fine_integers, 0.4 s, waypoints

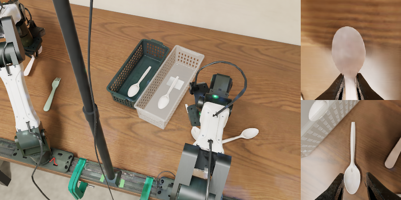R 249 -223 105, 39 21 -89, 50 -87 2, 29. L 385 474 42, 4 1 -100, 2 -100 -1, 17. Camera -278 -197 977, 52 14 -84, 26 -97 0
24948,-22275,10452,-28595,-7731,-6814,2907,38541,47435,4155,-31315,-369,-692,1654

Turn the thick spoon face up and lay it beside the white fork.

24604,-22791,8883,-28773,-7132,-6266,2792,37867,48120,1689,-31320,-53,-79,0
